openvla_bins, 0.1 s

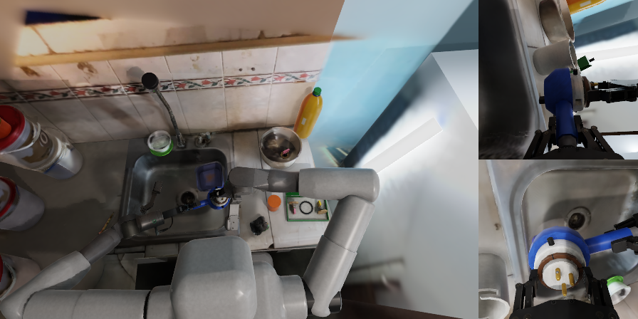R -72 145 975, -32 31 89, -94 -1 -34, 59. L -168 180 988, 89 -25 39, 31 -31 -90, 24. Camera 1238, -2 -45 -89

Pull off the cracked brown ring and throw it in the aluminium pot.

129 127 124 128 128 128 65 128 128 129 128 127 128 0
